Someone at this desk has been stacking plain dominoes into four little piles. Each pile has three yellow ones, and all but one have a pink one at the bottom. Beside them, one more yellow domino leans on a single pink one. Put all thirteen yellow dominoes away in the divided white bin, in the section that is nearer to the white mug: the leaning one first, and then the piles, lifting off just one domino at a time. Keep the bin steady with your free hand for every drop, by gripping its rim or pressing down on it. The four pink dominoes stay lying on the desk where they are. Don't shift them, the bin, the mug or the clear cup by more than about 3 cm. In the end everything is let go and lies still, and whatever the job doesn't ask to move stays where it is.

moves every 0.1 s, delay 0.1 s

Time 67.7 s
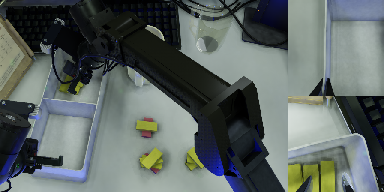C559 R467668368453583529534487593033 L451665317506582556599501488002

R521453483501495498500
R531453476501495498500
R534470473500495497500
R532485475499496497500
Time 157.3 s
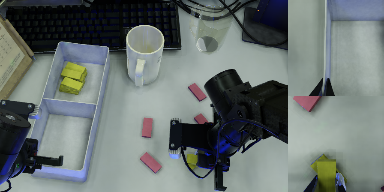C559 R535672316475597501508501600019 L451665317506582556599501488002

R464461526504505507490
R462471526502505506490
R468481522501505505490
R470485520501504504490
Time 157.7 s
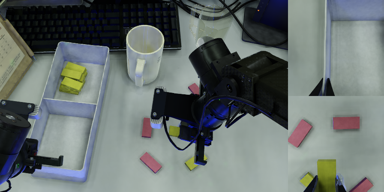C559 R524660325469595508513496599019 L451665317506582556599501488002

R479489514501503504490
R478490515501503504490
R474489519501503504490
R467487524503503505490
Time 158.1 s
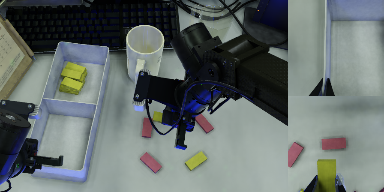C559 R515657331466594510516495599019 L451665317506582556599501488002

R478490516502502504490
R478492516502503503490
R474490520502503504490
R468489524503504504490
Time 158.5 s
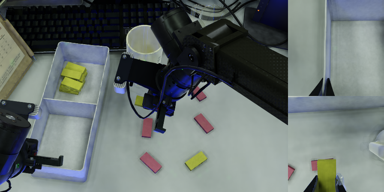C559 R506654338463592513519493598019 L451665317506582556599501488002

R478492516502503503490
R478493517502503503490
R474492521502503504490
R468491525503504504490
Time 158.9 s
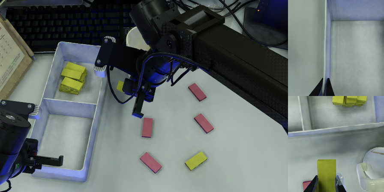C559 R497652346461591516522492597019 L451665317506582556599501488002

R478493516502503503490
R479494516502503503490
R474495521502503504490
R468496525503503504490
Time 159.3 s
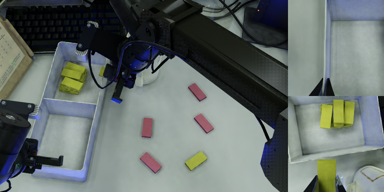C559 R488651353458589520525490596019 L451665317506582556599501488002

R478497515502502503490
R479500515502503503490
R475502521503504504490
R471505523503504504490
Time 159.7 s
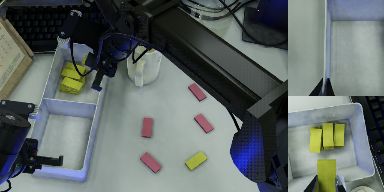C559 R479652360456587523528489595019 L451665317506582556599501488002

R479503515502503503490
R487506509502502503490
R491508508502502503490
R490510509503502503490
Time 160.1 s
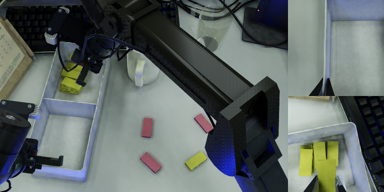C559 R472657365455585525531489594019 L451665317506582556599501488002

R491509507502502503490
R491505506503502503490
R492502506503501503490
R493501506502501503490
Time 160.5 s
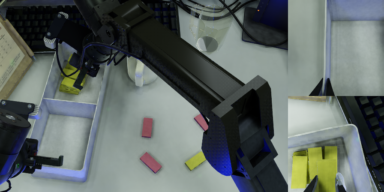C559 R470662366454585527533488594019 L451665317506582556599501488002

R494502505502501503490
R493502505502501503490
R493500506502501503490
R494497504502501503490
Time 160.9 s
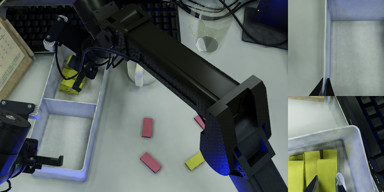C559 R469665367454584528534488593019 L451665317506582556599501488002

R495495503502501502490
R496493503502501502490
R496491503502500502490
R496492503
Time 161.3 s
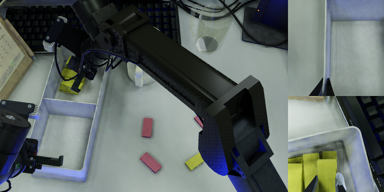C559 R469666368453584528534488593019 L451665317506582556599501488002

R497493502
R498497501
R498498500
R498497500
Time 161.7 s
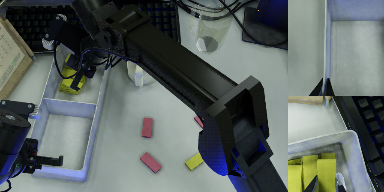C559 R468664368453583529534487593019 L451665317506582556599501488002

R499498500
hold
hold
R500498500
